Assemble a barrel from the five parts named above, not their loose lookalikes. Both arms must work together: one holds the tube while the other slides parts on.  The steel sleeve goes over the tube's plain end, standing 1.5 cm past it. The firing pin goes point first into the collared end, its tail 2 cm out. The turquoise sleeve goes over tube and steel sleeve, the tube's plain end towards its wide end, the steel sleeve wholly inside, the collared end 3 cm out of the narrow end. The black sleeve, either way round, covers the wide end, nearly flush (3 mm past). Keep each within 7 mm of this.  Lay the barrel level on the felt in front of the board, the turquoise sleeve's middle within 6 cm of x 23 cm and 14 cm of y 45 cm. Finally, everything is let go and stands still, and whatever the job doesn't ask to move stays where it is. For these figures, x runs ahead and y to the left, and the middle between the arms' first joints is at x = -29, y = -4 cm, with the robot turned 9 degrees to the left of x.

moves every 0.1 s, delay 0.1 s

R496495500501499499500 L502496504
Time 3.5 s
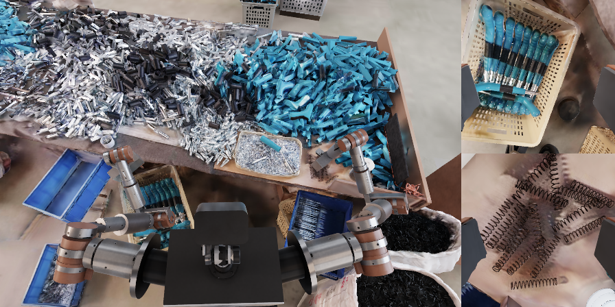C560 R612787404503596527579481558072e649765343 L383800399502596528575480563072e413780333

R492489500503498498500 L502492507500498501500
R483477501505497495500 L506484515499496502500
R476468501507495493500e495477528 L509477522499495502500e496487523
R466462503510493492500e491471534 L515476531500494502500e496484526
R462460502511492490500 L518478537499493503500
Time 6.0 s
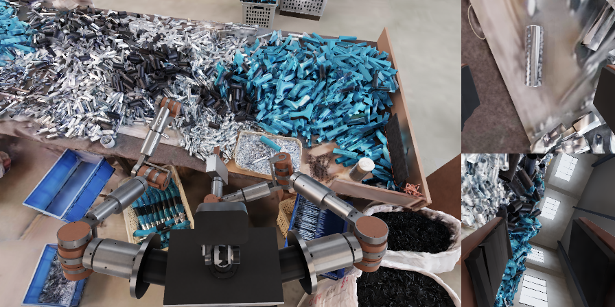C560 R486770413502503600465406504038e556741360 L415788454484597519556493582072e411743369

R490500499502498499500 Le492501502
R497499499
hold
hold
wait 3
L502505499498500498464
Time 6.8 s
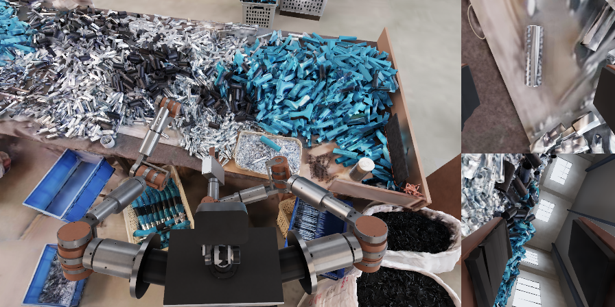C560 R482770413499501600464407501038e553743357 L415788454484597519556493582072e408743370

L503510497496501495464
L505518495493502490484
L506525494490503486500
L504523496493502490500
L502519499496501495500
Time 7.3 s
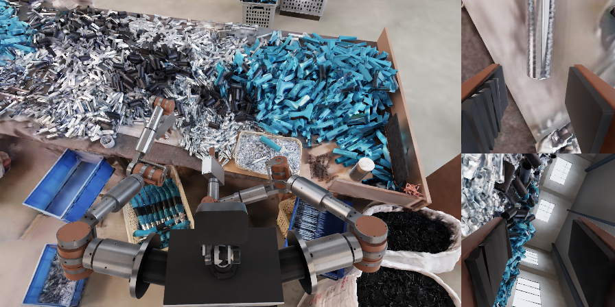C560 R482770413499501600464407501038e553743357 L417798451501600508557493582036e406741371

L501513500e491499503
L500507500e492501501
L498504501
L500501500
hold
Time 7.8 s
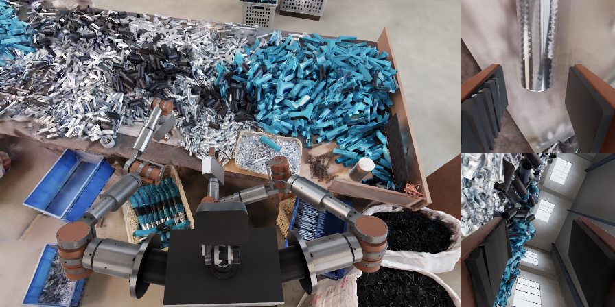C560 R482770413499501600464407501038e553743357 L417802452503600506558494581036e403740372

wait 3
L500501500500500500493
L500502500500500500493
L500504500
L500506500
L500505500500500499500
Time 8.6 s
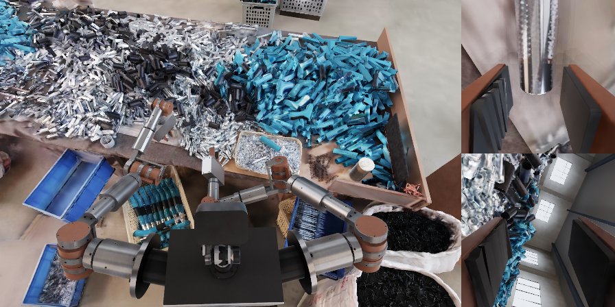C560 R482770413499501600464407501038e553743357 L417803452503600506558493581029e403740372

L500504500
L501503499500500500470
L500501499500500500470
L500500500500500500480e494501501
L500500500500500500480e494501501
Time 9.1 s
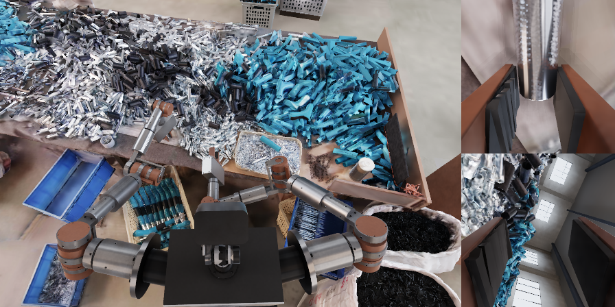C560 R482770413499501600464407501038e553743357 L418804452504600506558493581021e403741372

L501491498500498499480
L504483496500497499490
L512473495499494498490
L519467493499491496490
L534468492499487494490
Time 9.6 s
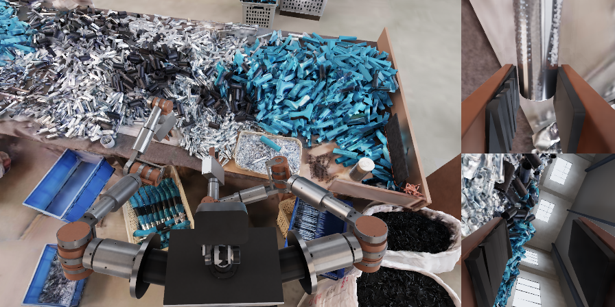C560 R482770413499501600464407501038e553743357 L422794449507600505550492587021e405740371

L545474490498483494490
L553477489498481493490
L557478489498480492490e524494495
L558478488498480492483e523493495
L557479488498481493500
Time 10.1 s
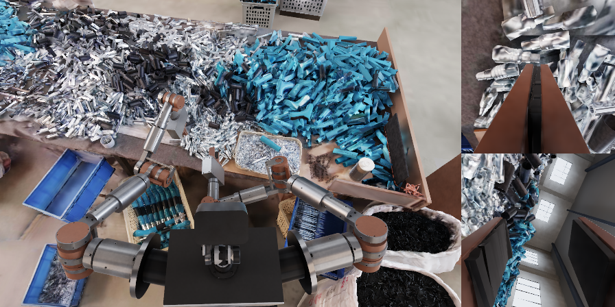C560 R482770413499501600464407501038e553743357 L447783444517598505516492598000e416737370

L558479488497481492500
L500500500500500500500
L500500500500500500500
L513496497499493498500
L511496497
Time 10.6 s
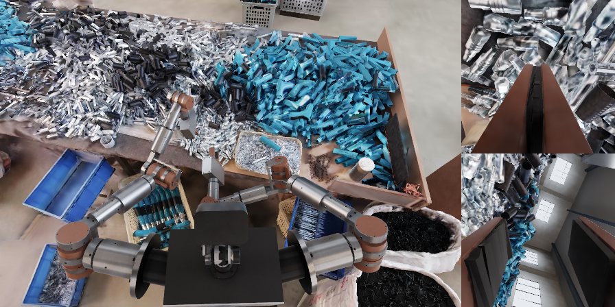C560 R482770413499501600464407501038e553743357 L462776442523597508497493600000e423735368

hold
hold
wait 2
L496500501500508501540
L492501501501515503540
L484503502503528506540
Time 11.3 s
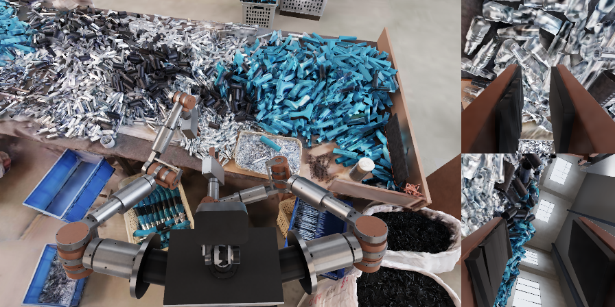C560 R482770413499501600464407501038e553743357 L460778441521598505508493599039e422733369

L479503503505540507532e474491515
L475503504505544508520e472490515
L472504505505546509505
L474503504505546509500
L475503504505545509500
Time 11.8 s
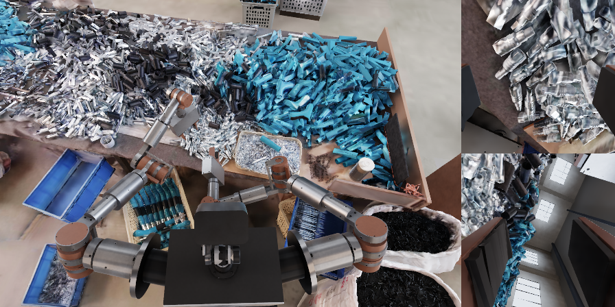C560 R482770413499501600464407501038e553743357 L449779442510599501576492565071e413730374

L475505504506546508500
L476505504506546506500
L478508503505546503500
L479509503505546499500
L480511503505545497500
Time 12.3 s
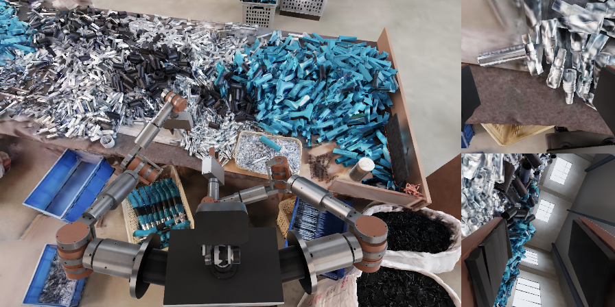C560 R482770413499501600464407501038e553743357 L436782445505600507596497471071e399734375

L481512502505545496500
L481512502505546496500
L480511502505546496500
L481511502504544496500
L482510502504542496500e485496501
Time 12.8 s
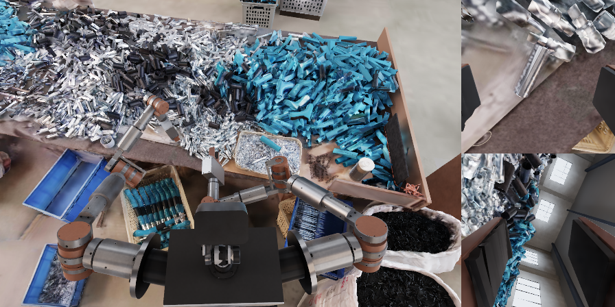C560 R482770413499501600464407501038e553743357 L427788446520598505537497407071e383738375

L486507502503530497500e492497501
L492504501501518498500
L496501500501509499500
hold
hold
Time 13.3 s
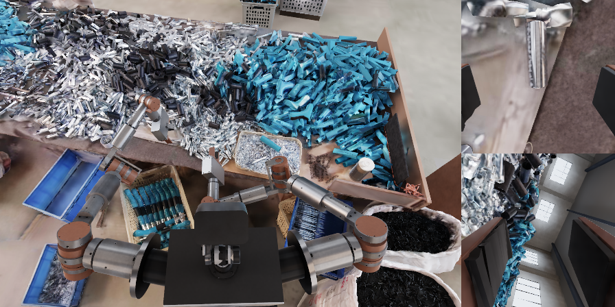C560 R482770413499501600464407501038e553743357 L423790446524597501504500400071e379737375

hold
hold
L499504500499499504464
L497509500499498508464
L496515498499498513484
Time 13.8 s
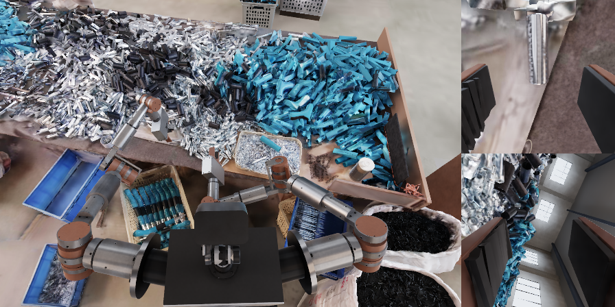C560 R482770413499501600464407501038e553743357 L422793446519598500506499400035e381736375

L493520498499497517500
L496520498499498513500
L499517499500500507500
L500512499
L500508499
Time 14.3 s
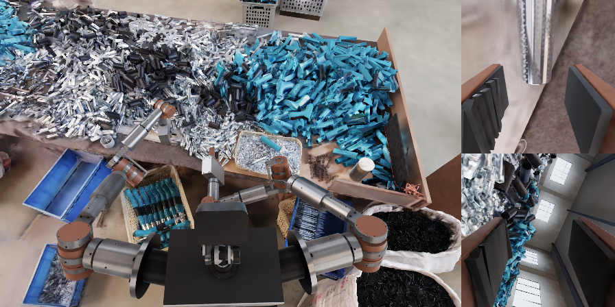C560 R482770413499501600464407501038e553743357 L420800446500600500509500400035e387735376

L500504500
hold
hold
hold
L500501500500500500493
L500502500500500500493
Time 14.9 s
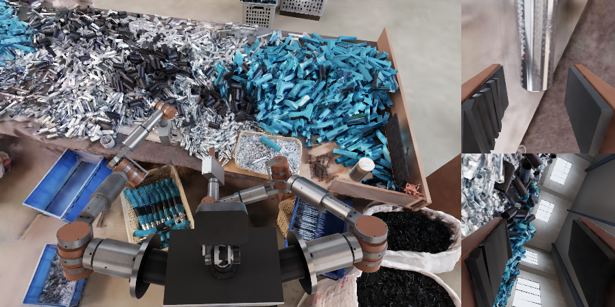C560 R482770413499501600464407501038e553743357 L420802446500600500509500400030e388736376

L500504500
L500506500
L500505500
L500505500
L500503500500500499471
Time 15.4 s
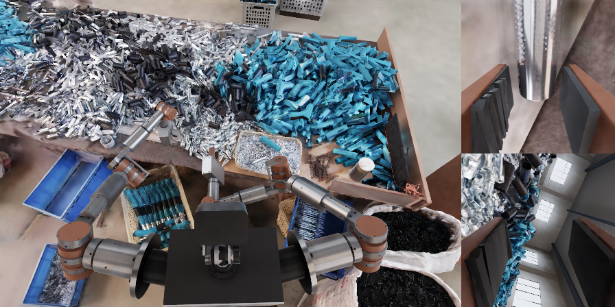C560 R482770413499501600464407501038e553743357 L420804446500600500510500400028e388736376

L500501500500500499471
L500502498499499499479
L500499499500500500480
L500499500500500500480
hold
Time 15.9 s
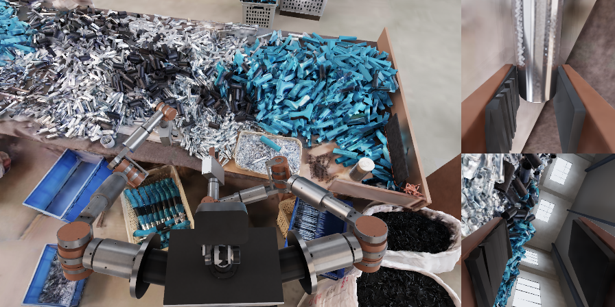C560 R482770413499501600464407501038e553743357 L420804446500600500509500400021e388737376

L500494500500498500490
L501489500500497500490
L504479499500493500490
L505471498500488500490
L512473498500477501490
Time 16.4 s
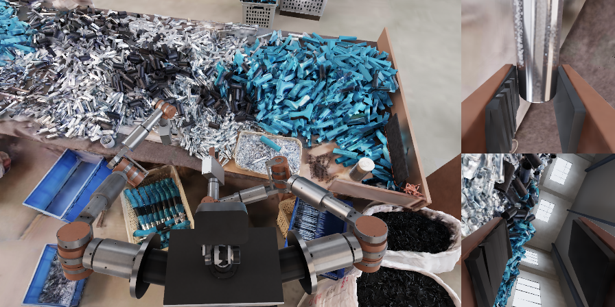C560 R482770413499501600464407501038e553743357 L421796444500600499521499402021e390735376

L519477497499467501490e526492501
L525481496498461501490e533490500
L529484495498456501490
L529484495498456501490
L529484495497456501490
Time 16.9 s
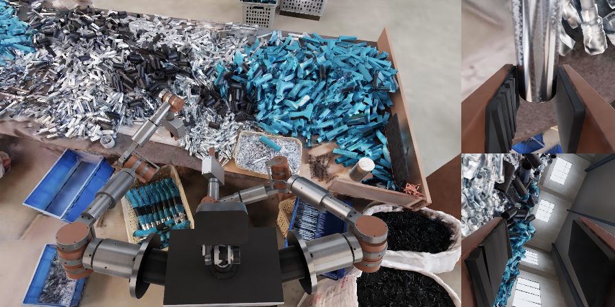C560 R482770413499501600464407501038e553743357 L433787442499600495584498445021e403728377

L529484495497455501490
L529483496498455501490
L530485495497456500490
L531485495497456499490
L533487494496456497490
